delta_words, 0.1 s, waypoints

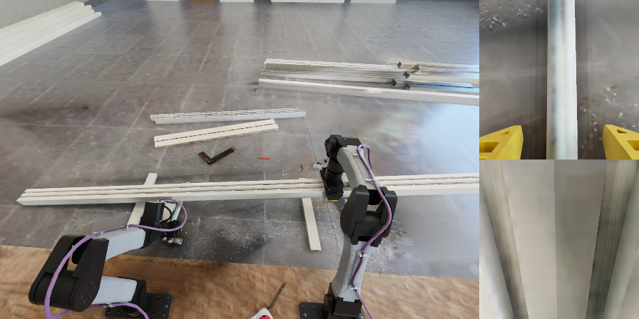R 353 711 504, 12 99 -1, -4 0 -100, 64. L -289 841 423, 9 82 56, 99 -1 -14, 52. Camera 845, 0 73 69, 100 0 0

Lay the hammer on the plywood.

R left 2 away 1 ccw 1 close 41 L down 6 near 7 tipnear 1 close 1
